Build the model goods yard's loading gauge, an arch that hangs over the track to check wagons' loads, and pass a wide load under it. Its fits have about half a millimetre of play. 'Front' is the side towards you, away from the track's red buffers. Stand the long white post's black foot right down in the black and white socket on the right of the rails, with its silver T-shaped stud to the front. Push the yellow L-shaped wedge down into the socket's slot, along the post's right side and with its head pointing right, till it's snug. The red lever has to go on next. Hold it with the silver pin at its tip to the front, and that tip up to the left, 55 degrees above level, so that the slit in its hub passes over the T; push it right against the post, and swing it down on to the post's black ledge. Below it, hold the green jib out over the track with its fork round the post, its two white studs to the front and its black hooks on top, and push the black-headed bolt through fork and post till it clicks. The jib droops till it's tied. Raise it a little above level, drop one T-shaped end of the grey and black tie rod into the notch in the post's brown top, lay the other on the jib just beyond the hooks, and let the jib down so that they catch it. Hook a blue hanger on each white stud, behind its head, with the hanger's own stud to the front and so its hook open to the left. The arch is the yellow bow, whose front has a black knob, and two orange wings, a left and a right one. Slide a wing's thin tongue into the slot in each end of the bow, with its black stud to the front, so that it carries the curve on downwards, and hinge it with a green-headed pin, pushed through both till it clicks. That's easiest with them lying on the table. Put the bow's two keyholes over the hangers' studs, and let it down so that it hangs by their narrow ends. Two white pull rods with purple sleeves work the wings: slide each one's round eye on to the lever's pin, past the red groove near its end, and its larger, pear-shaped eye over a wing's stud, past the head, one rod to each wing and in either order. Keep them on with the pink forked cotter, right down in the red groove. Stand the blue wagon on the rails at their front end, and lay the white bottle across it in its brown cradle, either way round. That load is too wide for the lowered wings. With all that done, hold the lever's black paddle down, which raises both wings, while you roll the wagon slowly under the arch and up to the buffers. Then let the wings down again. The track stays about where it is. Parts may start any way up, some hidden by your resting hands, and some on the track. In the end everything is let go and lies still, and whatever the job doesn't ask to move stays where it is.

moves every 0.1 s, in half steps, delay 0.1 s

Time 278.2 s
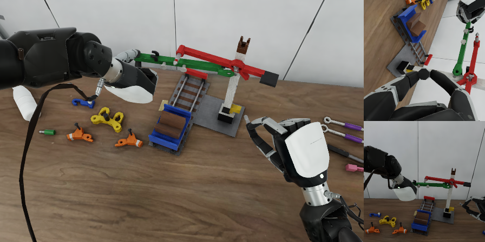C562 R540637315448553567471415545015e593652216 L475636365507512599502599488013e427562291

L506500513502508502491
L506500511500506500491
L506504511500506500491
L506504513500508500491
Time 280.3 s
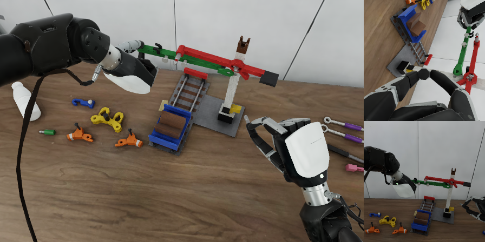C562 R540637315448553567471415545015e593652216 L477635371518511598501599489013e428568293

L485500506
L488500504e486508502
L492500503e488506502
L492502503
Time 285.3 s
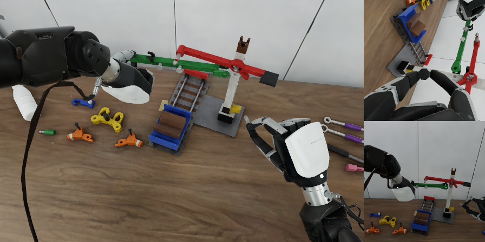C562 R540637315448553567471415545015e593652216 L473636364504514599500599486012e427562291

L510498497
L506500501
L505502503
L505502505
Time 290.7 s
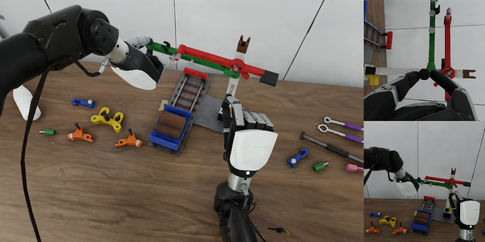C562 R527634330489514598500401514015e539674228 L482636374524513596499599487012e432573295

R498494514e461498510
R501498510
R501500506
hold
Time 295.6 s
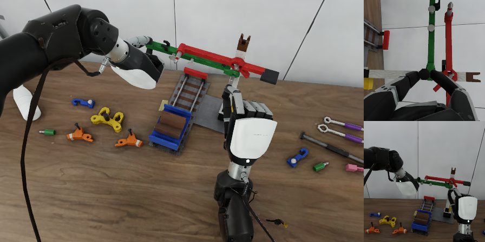C562 R528634336489514598501401514015e533673233 L482636374524513596499599487012e432573295

R500494500
R498496502
R496498503
R496500503
R498502502
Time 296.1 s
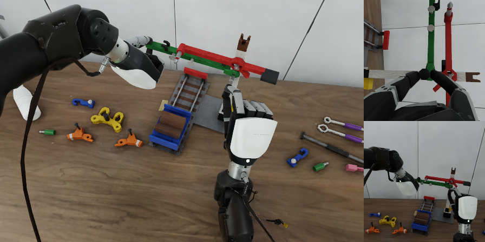C562 R528634336489514598501401514015e533673233 L482636374524513596499599487012e432573295

R498504502
R500504502
R502506500
R504504499
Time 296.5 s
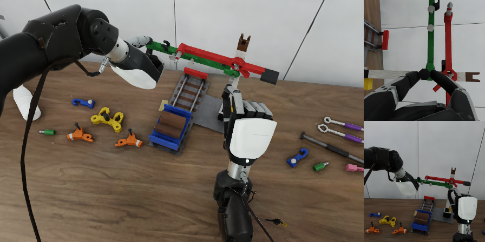C562 R528634336489514598501401514015e533673233 L482636374524513596499599487012e432573295

R508502499
R504500501
R502498502
R502496502
hold
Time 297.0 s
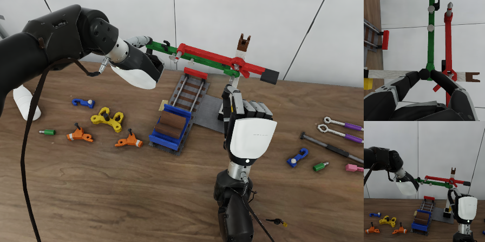C562 R528634336489514598501401514015e533673233 L482636374524513596499599487012e432573295

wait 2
R503500504
R505500505
R505500507
R500500500
R500500500
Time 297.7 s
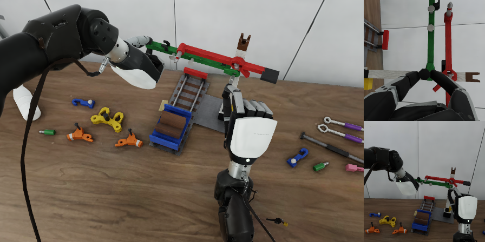C562 R528634337489514598500401514015e534673233 L482636374524513596499599487012e432573295

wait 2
R497500496
R495500491
R494502489
R494500489
R493500491
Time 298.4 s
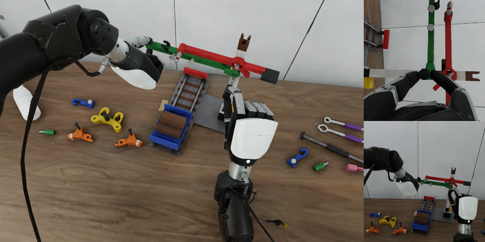C562 R528634336489514598501401515015e533673232 L482636374524513596499599487012e432573295

R493500491
R493500493
R495500495
R495500497
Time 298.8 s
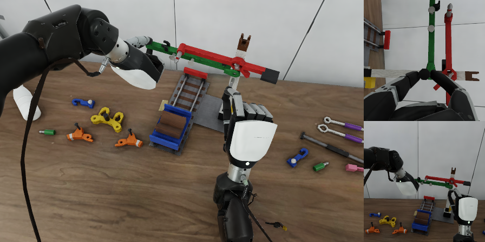C562 R528634335489514598501401515015e533673231 L482636374524513596499599487012e432573295

R495498497
R496498499
R496498499
R496500499
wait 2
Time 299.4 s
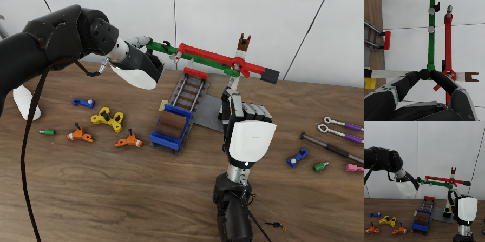C562 R527634334489514598501401515015e533673231 L482636374524513596499599487012e432573295

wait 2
R502496500502498500490
R502492500
R504492501
R505492503
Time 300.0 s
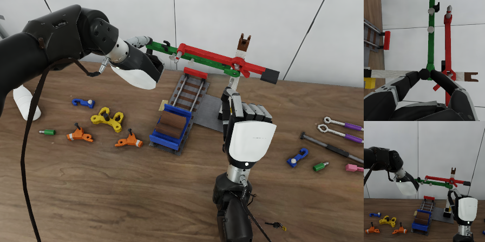C562 R527634334489514598501401514015e533673231 L482636374524513596499599487012e432573295

R507492503500498500490
R507490503
R507492503
R504492501
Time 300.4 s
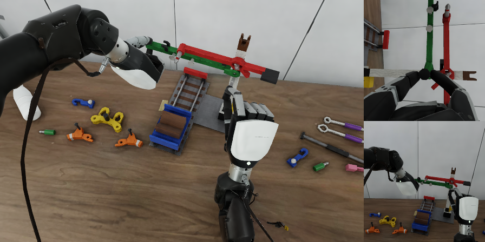C562 R528633334489514598500401514015e534673231 L482636374524513596499599487012e432573295

R504494501
R502496502
hold
hold
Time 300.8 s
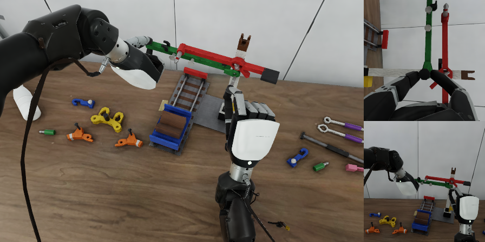C562 R528632334489514598500401514015e534673231 L482636374524513596499599487012e432573295

hold
hold
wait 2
R498500500498498500490
R498502500
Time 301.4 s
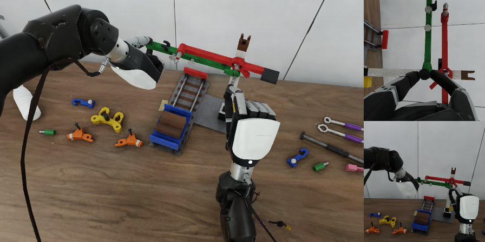C562 R528632335488514598500401514014e534673232 L482636374524513596499599487012e432573295

R498502500
R498504502498500500490
R498504502
R498502500
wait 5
R500500502
R501500504
R501502506
R501500506
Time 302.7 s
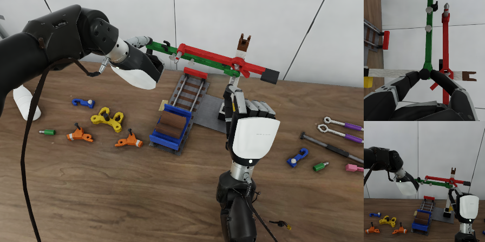C562 R528633335488515598500401516014e534673232 L482636374524513596499599487012e432573295

R501500506
R503498506
R505498507
R505498507
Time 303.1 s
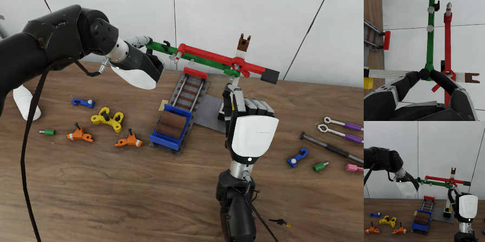C562 R528633337487516598500401516014e534673233 L482636374524513596499599487012e432573295

R507498507
R500500500
hold
hold
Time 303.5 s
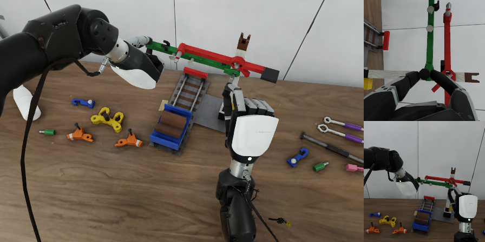C562 R528633337487515598500401516014e535673233 L482636374524513596499599487012e432573295

hold
R504500499
R506502497
R506500497
R506496499
R504496499
R502494502
R498496502
R496498503
R496502503
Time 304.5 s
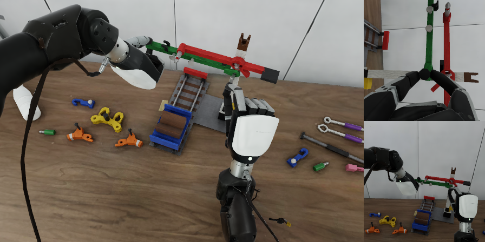C562 R528633337487515598501401516014e535673233 L482636374524513596499599487012e432573295

R494502503
R496504503
R498506502
R500508502
R504508501
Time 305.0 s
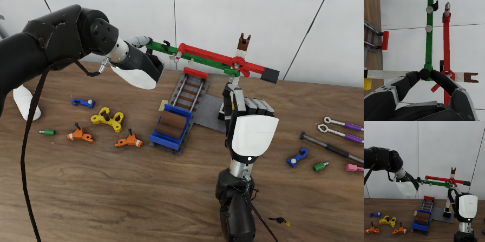C562 R528633337487515598501401515014e534672233 L482636374524513596499599487012e432573295

R506506501
R506504501
R504500501
R502498502
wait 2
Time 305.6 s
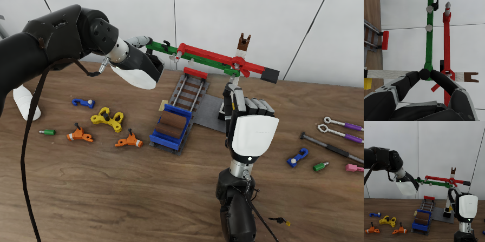C562 R528633337487515598501401515014e534672233 L482636374524513596499599487012e432573295

hold
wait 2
R503502504
R503502506
R503502508
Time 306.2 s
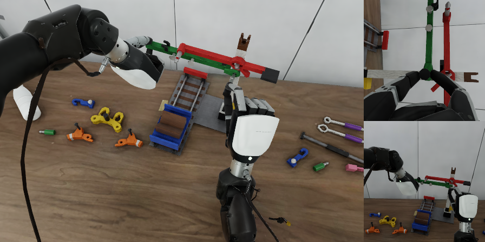C562 R529633337487515598500401515014e535672234 L482636374524513596499599487012e432573295

R503502508
R503504508
R503504510
R501504510
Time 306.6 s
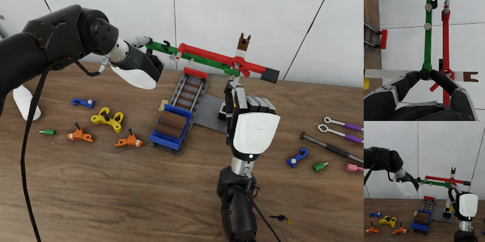C562 R529633338488515598501401515014e535672235 L482636374524513596499599487012e432573295

R501502508
R503506510
R500500500
R500500500500500500490
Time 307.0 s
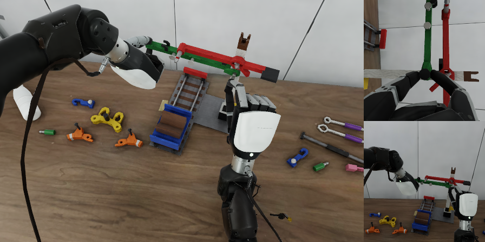C562 R529633339487514598501401514014e535672235 L482636374524513596499599487012e432573295

hold
hold
hold
hold
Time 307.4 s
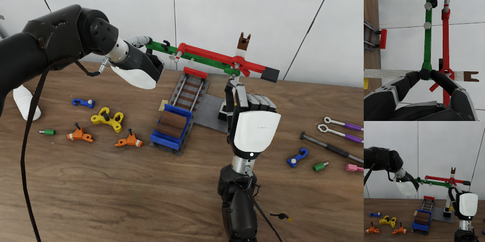C562 R529633339487514598501401515014e535672235 L482636374524513596499599487012e432573295

R502500500 L504498499
R506498499 L508498499
R506502499 L506502499
R504504499 L504508497
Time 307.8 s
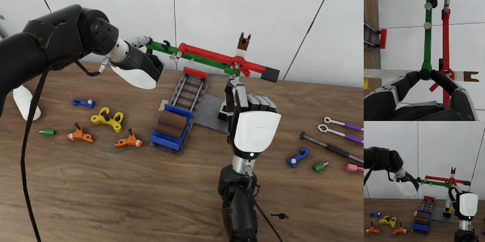C562 R530633339487514598500401514014e535672235 L482636374524513596499599487012e433573295

R500504500 L502508500
R498504502 L500508498
R494502503 L496506501
R493502505 L494502501
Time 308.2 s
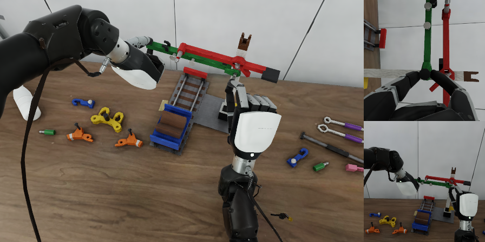C562 R530633339487514598500401514014e536672235 L482636374524513596499599487012e433573295

R495498505 L494498501
R495496505 L496494501
R496494503 L498492500
R496492503 L500492500
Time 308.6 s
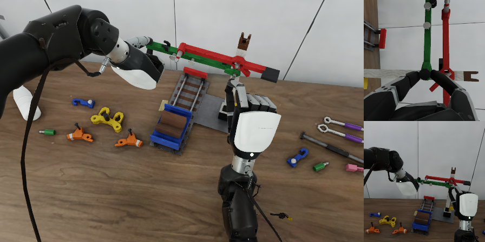C562 R530633339487514598500401514014e535671236 L482636374524513596499599487012e433573295

R500494502 L502494500
R504494499 L504496499
R504496499 L504500499
R504500499 L504502497
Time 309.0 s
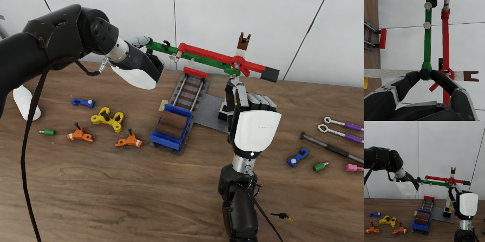C562 R530632339487514598500401515014e536671236 L482636374524513596499599487012e433573295

R500502500 L500504500
R498502500 L498504500
R496502503 L496504501
hold
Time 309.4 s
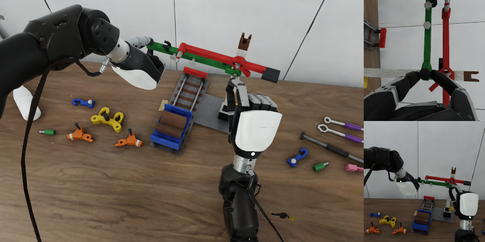C562 R530633339488514598500401514014e536671236 L483636374524513596499599487012e433573295

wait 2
R498500502
hold
R501500506
R501502506
R501500508
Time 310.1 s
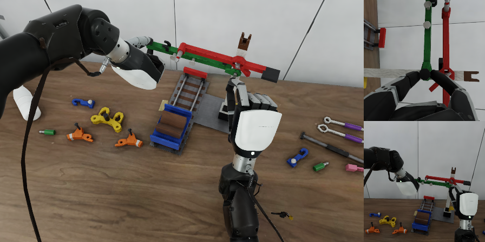C562 R530633340488514598500401514014e536671236 L482636374524513596499599487012e433573295

R503500508
R500500500
R500500500
hold
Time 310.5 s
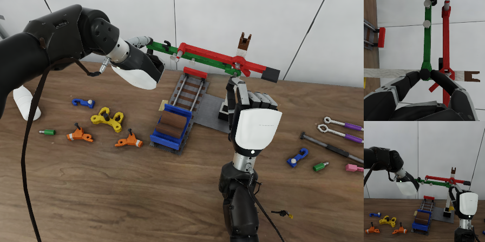C562 R530633340488514598500401514014e536671237 L482636374524513596499599487012e433573295

hold
R500502500 L500504500
R498506502 L498510500
R502504502 L500508500
R504504499 L504508497
R506502499 L506502497
R506498499 L505500495
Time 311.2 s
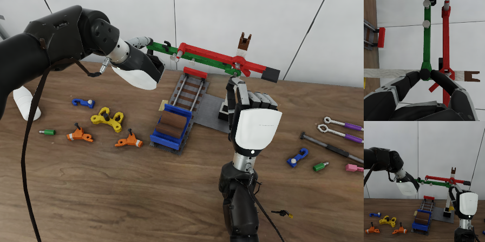C562 R530633340488514598501401514014e536671237 L482636374524513596499599487012e433574295

R504496499 L505496495
R504492499 L505494495
R502492502 L502494498
R498492502 L500492500
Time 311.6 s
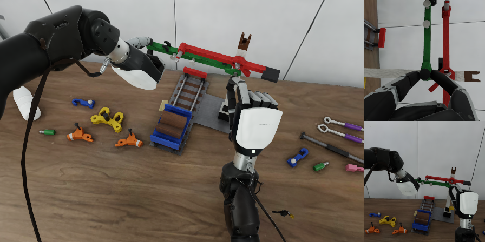C562 R531632341487515598500401515014e536671237 L482636374524513596499599487012e433573295

R496496503 L496496501
R494496503 L494498501
R494498503 L496504501
R494502503 L498508500
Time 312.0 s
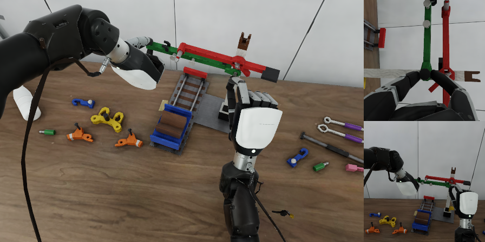C562 R530632341487515598501401515014e536671237 L482636374524513596499599487012e433573295

R496504503 L500508500
R500506502 L502508500
R502504502 L504504497
R504500501 L504500497
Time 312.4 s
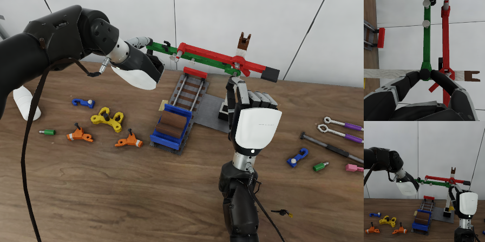C562 R530633341487514598501401514014e536671237 L482636374524513596499599487012e433574295

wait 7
R503502504
R503502506
R503502508
R503502508
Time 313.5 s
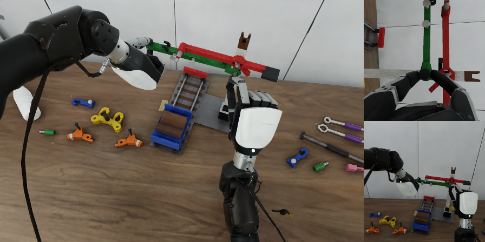C562 R530632341487514598500401514014e536671238 L482636374524513596499599487012e433574295

R505502507
R500500500
R500500500
R500500498
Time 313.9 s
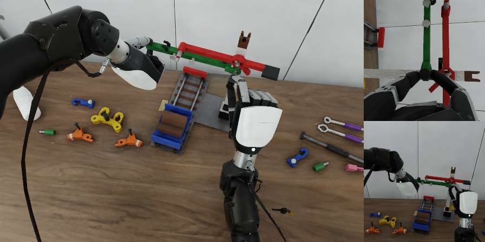C562 R531632342487514598500401514014e536670238 L482636374524513596499599487012e433574295

hold
hold
R500498498
R502498498
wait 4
R502500500
R502500502
R503500504
R505498505
R505500507
